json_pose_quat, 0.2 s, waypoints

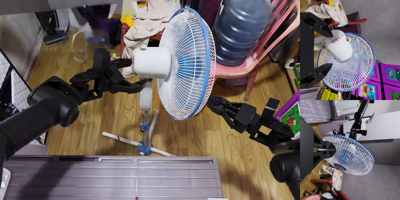R 598 -226 247, 59 80 -7, 80 -59 0, 0. L 710 8 269, 53 -80 -27, -83 -55 -1, 94. Camera 163 -8 902, 56 -2 -83, 0 -100 2
{"right": {"position": [0.598, -0.226, 0.247], "rotation": [0.308, -0.652, -0.329, -0.609], "gripper": 0.000}, "left": {"position": [0.710, 0.008, 0.269], "rotation": [0.284, 0.699, -0.380, 0.535], "gripper": 0.094}}

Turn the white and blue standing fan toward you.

{"right": {"position": [0.600, -0.228, 0.247], "rotation": [0.304, -0.654, -0.325, -0.611]}, "left": {"position": [0.710, 0.007, 0.269], "rotation": [0.283, 0.699, -0.380, 0.536]}}
